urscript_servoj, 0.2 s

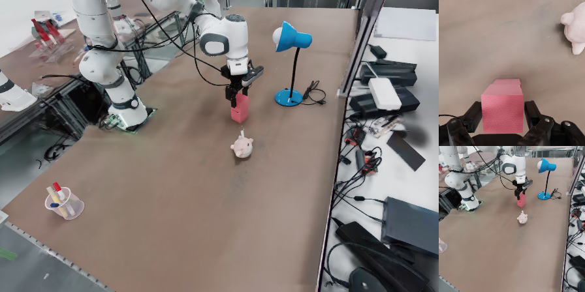R joints 17 17 1 -123 -1 139 38, 538 178 99, 0 0 -100, -30 -95 0, 64. Camera 872 -603 745, -35 57 -74, 90 41 -12
servoj([0.2998, 0.2924, 0.0180, -2.1498, -0.0152, 2.4332, 0.6550])
rq_move(1)

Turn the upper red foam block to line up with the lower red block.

servoj([0.3001, 0.2288, 0.0188, -2.1343, -0.0139, 2.3554, 0.6546])
rq_move(0)
